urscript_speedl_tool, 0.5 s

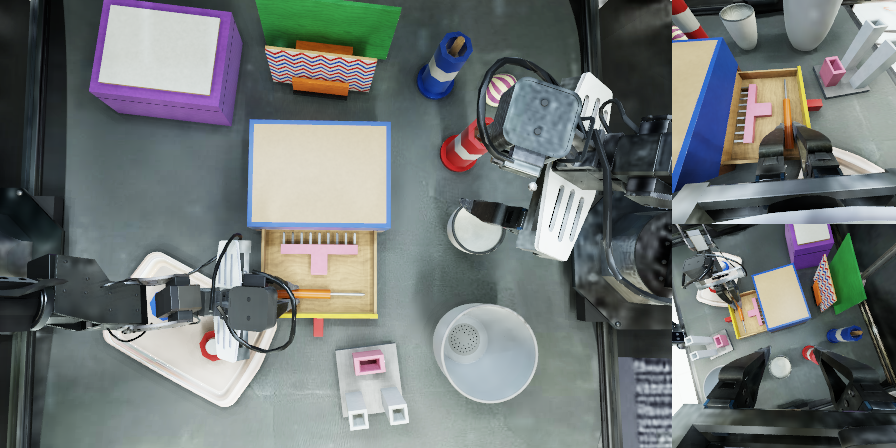R 158 456 95, -50 85 16, 30 -1 96, 62. L -43 668 -45, 77 64 -1, -1 0 -100, 12. Camera 700, 3 100 8, 100 -3 0

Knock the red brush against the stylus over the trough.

speedl(in_tool([0.000, 0.000, 0.000, 0.00, 0.00, 0.00]), a=5) # right
rq_move(0) # right
speedl(in_tool([0.117, -0.031, -0.068, -0.05, 0.01, 0.01]), a=5) # left
rq_move(255) # left
